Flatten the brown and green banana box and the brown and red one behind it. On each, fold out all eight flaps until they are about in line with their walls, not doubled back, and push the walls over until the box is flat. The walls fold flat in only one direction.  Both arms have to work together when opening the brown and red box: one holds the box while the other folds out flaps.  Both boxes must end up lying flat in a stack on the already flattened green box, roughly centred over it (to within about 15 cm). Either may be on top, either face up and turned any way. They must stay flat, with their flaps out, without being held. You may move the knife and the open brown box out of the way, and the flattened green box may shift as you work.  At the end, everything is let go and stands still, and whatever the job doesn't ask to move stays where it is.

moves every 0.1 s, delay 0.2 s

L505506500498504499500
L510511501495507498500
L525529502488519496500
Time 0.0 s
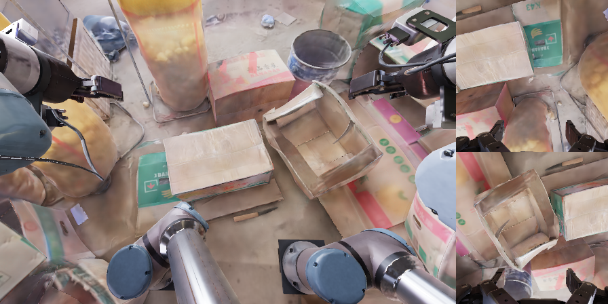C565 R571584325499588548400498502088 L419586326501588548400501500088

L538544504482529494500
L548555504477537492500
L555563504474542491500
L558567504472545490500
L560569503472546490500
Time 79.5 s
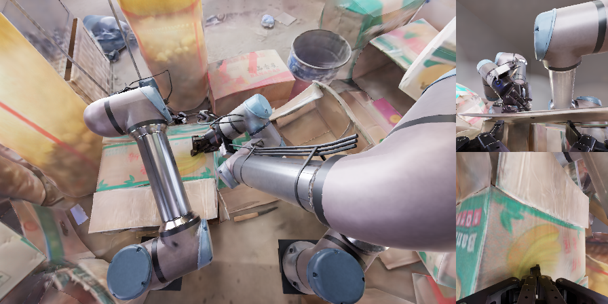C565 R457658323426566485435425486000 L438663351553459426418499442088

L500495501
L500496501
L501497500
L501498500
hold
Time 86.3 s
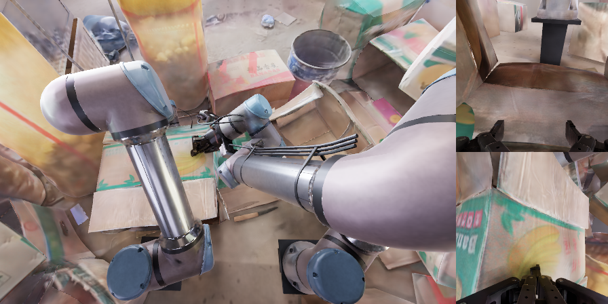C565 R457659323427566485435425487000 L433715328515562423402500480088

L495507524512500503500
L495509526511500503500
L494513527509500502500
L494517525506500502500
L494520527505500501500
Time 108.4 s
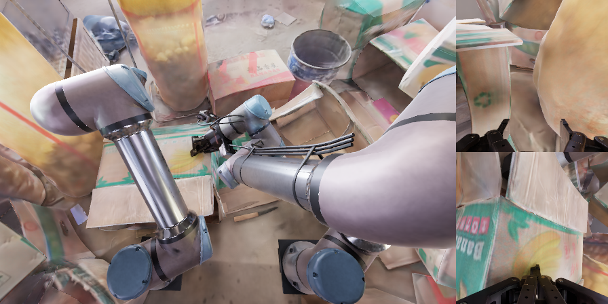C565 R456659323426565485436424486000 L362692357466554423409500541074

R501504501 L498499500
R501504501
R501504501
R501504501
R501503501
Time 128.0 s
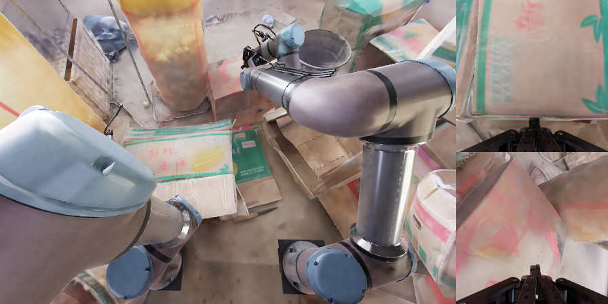C565 R509659439452575545446434552000 L389674318512599501511499401001

L557530507499500505500
L554534507499500505500
L551537507499500505500
L548540506499500505500
L545543506500500505500
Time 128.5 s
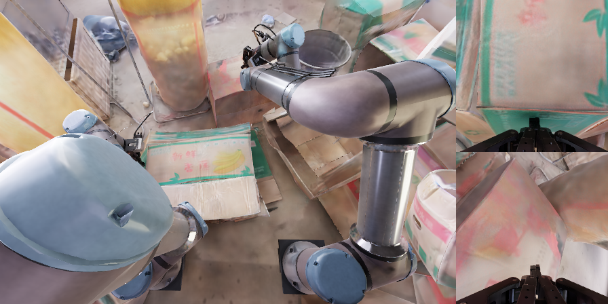C565 R509659439452575545446434552000 L406683320507600500511499401001

L541544505500500505500
L538545504500500505500
L532542503500500504500
L527540503499500503500
L522536502
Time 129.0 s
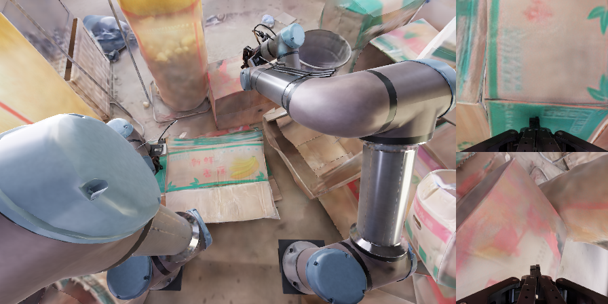C565 R509659439452575545446434552000 L417695321502600500511500401001

L518532502
L514527502
L511523501500500501500
L509519501
L507517501
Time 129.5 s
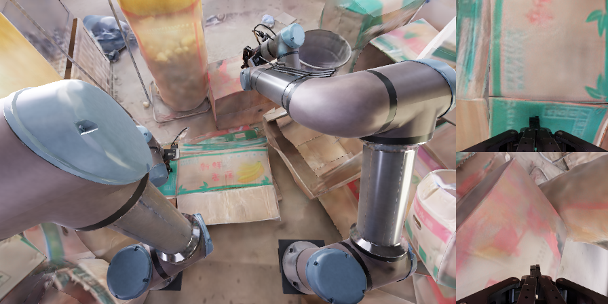C565 R509659439452575545446434552000 L423705321501600499511499401001

L505513500
L504510500
L502506500
L502504500
L501502500
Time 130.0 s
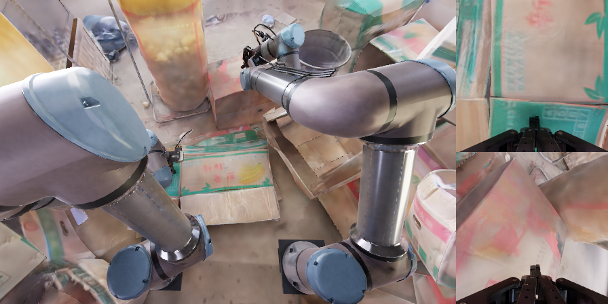C565 R509659439452575545446434552000 L425709321500600500511500401001

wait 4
L500501500
hold
L501503500
L501505500
L502506500
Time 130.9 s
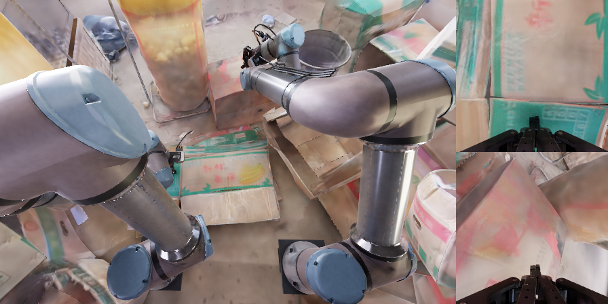C565 R509659439452575545446434552000 L425710321500600500511500401001

L502507500
L502506500
L502505500
L501504500
L501503500
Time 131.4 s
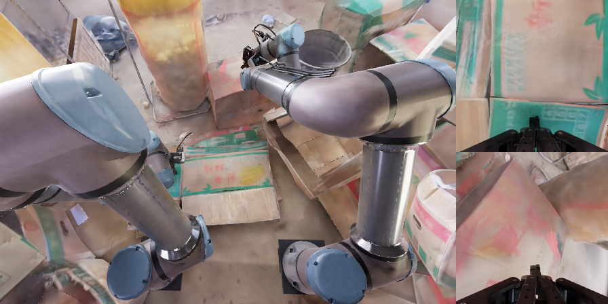C565 R509659439452575545446434552000 L425711322500600500511500401001

L501502500
L502501500
hold
hold
hold
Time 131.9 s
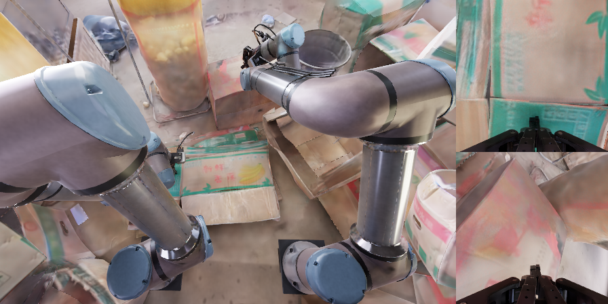C565 R509659439452575545446434552000 L425712322499600500511500401000

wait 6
L502501499
L502502499
L502503499
L502504499
L502504499
L502504499
L502504499
L502504499
L500500500
hold
hold
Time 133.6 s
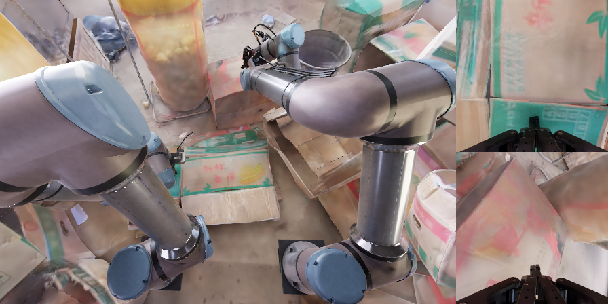C565 R509659439452575545446434552000 L425712322499600500511500401000

hold
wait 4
L500496500
L500493500
L500485500
L500477500
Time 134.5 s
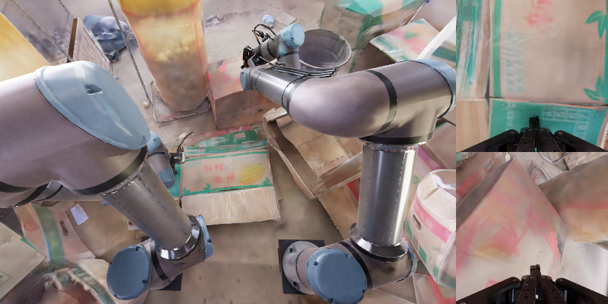C565 R509659439452575545446434552000 L425712322500600499511499401000

L499476501
L499477502
L499484502
L499489502
L499494502
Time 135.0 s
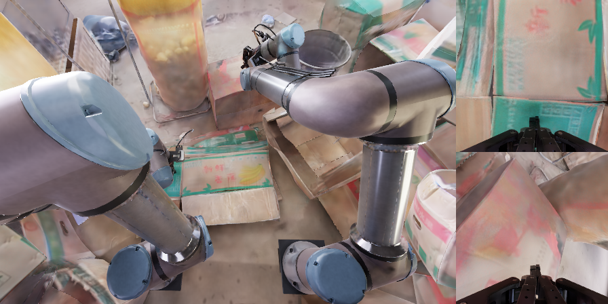C565 R509659439452575545446434552000 L426706321500600499511499401000

L499496502
L499497502
L499498502
L499498502
hold
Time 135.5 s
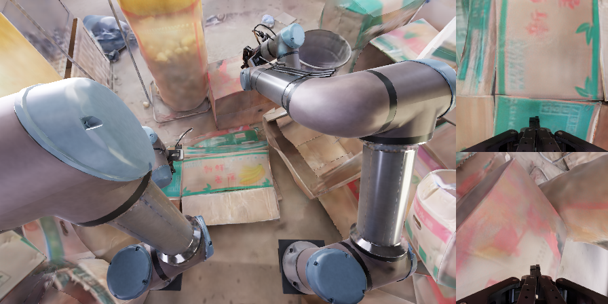C565 R509659439452575545446434552000 L426705321500600499511499401000

hold
hold
hold
hold
R499502499 L500493506501500498540
R498503498 L499485512501500494540
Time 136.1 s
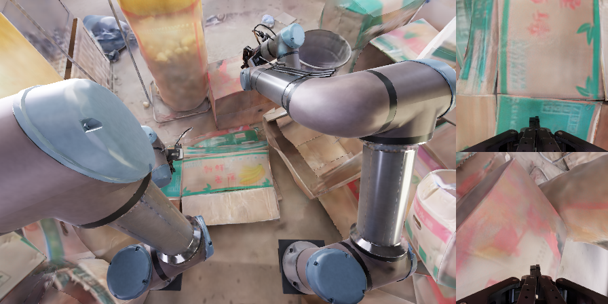C565 R509659439452575545446434552000 L425704322500600500511500401000

R494507495 L499465528503500486540
R491511492 L498449542504499479540
R489514490501499500500 L509446557506496474540
R488516489 L519447567507492471540
R489514491 L538462575508487471540
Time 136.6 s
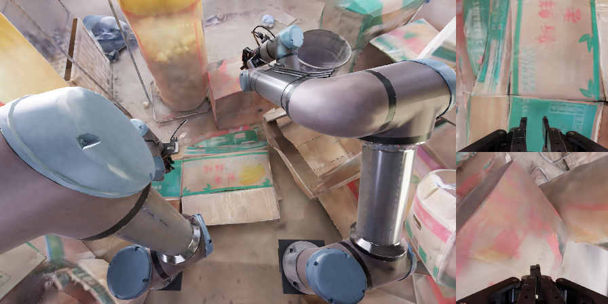C565 R507661438452575545446434552000 L425696329513599502511500401039

R490512492 L552476580509482471540
R493508495 L564488583509479471540
R495505496 L572497585509477471527
R497503498 L574502586510477472514
R499502499 L575505585510476472508
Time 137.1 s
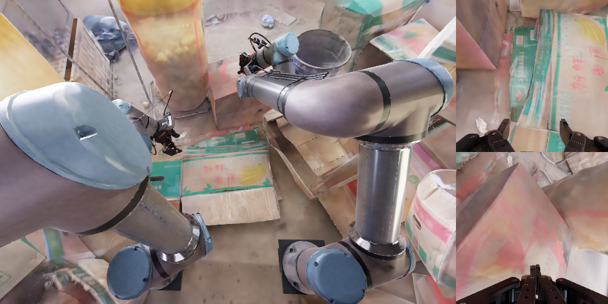C565 R505664436451575545445433551000 L440687353540590515528503404080

L567516578511478473500
L560525571512480473500
L549537561513483474500
L540545553513485476500
L530543540511489480500
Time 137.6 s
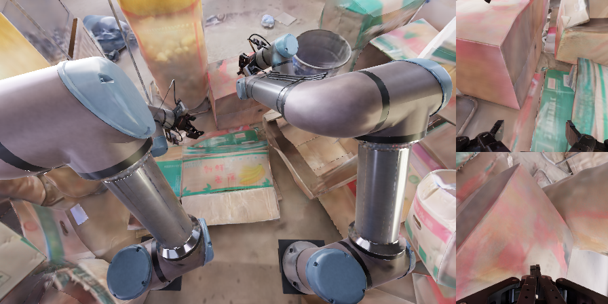C565 R504665436451575545445433551000 L460691377558573536551502414088

L523538530509491484500
L515527518506495489500
L510517510504497493500
L506510504502498496500
L504506501
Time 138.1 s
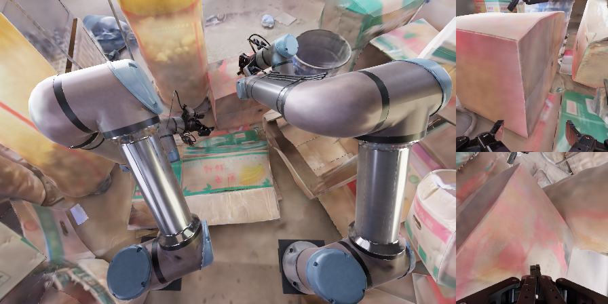C565 R504665436451575545445433551000 L468702387566558549559500420088

L503504500
L502503499
L502502499
hold
hold
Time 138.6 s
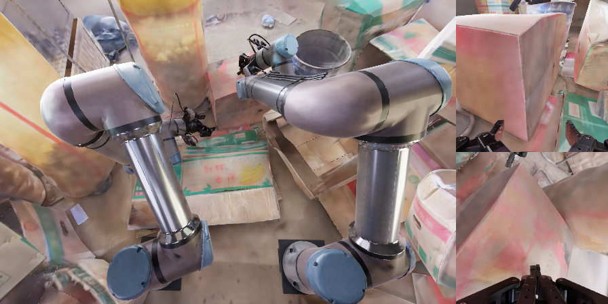C565 R504665436451575545445433551000 L469703388566556550560500420088

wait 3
R500500500
R499501500
R500504500
R500506500
R500508500
R500509500
R500508500
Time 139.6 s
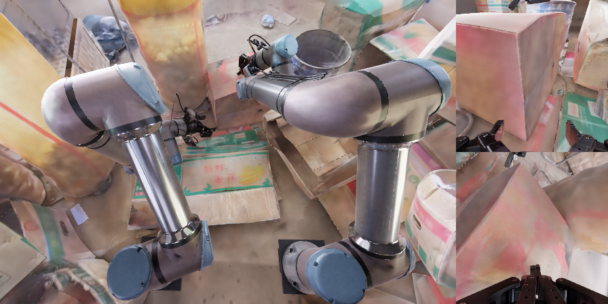C565 R504666436451575545445433551000 L469703387566556549560499420088

R500507500
R500505500
R500504500
R500503499
R500503499
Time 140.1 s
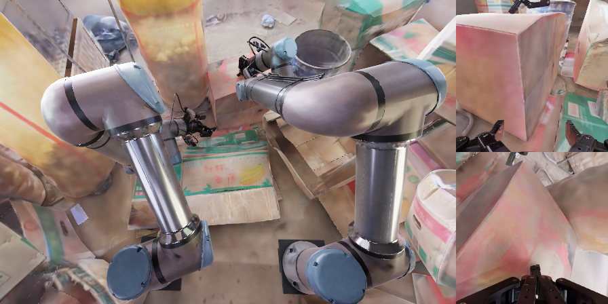C565 R504667436451574545445433550000 L469703388566556550560499420088

R500502499
R500502499
R500502499
R500502499
R501502499
R501502499
R501502499
R501502499
R501502499
R501502500
R502503500
R505503501
R507503501
R510503502
R513503503
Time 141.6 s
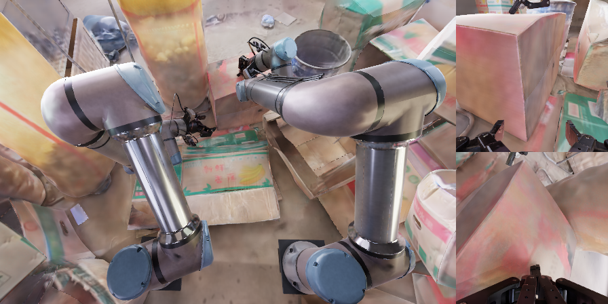C565 R504668436451574546445433550000 L469703388566556550560499420088

R514503503
R514503503
R513503503
R511503502
R508503502
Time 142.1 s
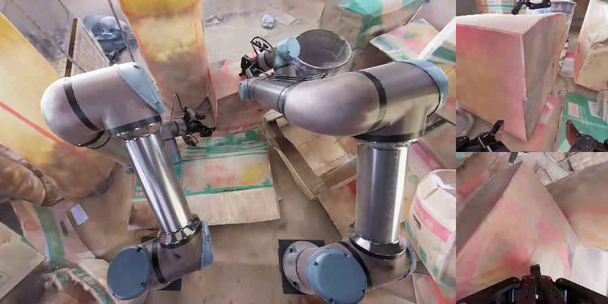C565 R508668437451574546445433550000 L469703388566556550560499420088

R505502501
R504503501
R503503500
R503503500
R503503500
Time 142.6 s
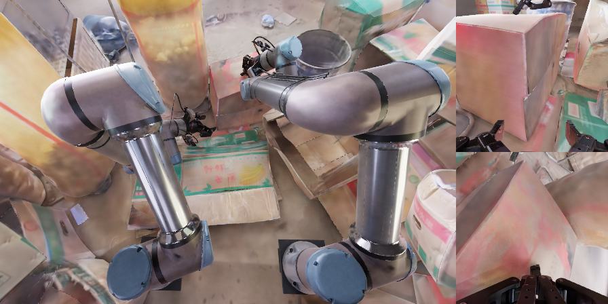C565 R509668437451574546445433550000 L469703388566556550560499420088

R503503500
R503503500
R503503500
R503503500
R503503500
R503503500
R503503500
R503503500 L501501502
R503503500 L503502503
R503503500 L508505505
R503503500 L514507508
R503503500 L518509510
R503503500 L522511512
R503503500 L522510512
R503503500 L521509511
R503503500 L518507509
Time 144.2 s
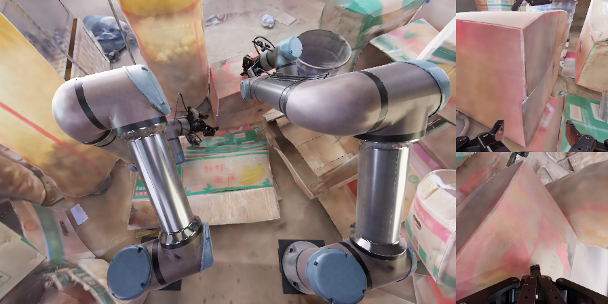C565 R509668437451574546445433550000 L474706391566556550560499420088

R503503500 L516506507
R503503500 L513504505
R503503500 L510503504
R503503500 L507502502
R503503500 L504501501
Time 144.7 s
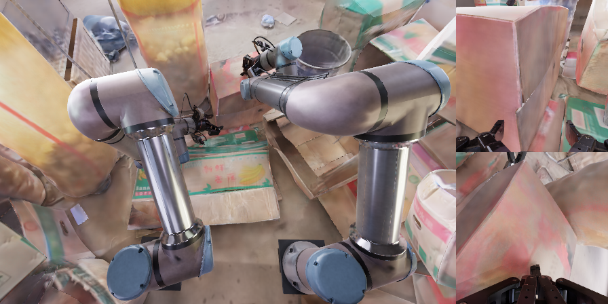C565 R509668437451574546445433550000 L479708392566556550560499420088

R503503500 L502500501
R503503500
R503503500
R503503500
R503503500
R503503500
R503503499
R503503499
R503503499
R503503499
R503503500
R503503500 L501500500
R503503500 L502500500
R503503500 L504499501
R503503500 L507499501
R503503499 L508499499
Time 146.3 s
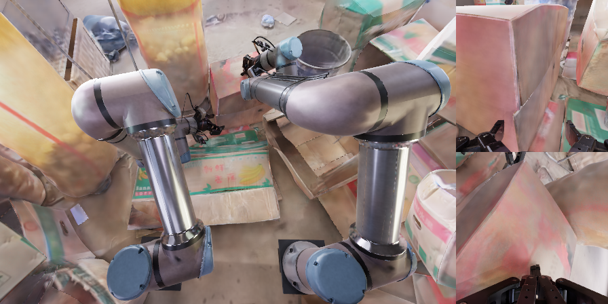C565 R509668437451574546445433550000 L480708393566556550560499420088

R502503499 L508499496
R502503499 L508499491
R502503499 L508500487
R502503500 L507500484
R502503500 L507500483
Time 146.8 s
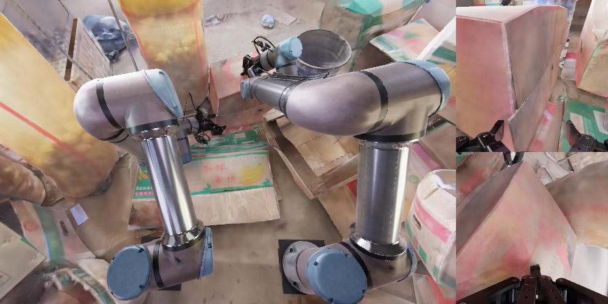C565 R509668437451574546445433550000 L482707392566556550560499420088

R503503500 L507499482500501501500
R503503500 L507499481499502502500
R503503499 L508500480498503504500
R503503499 L508501479497504505500
R502503499 L509502478495506507500
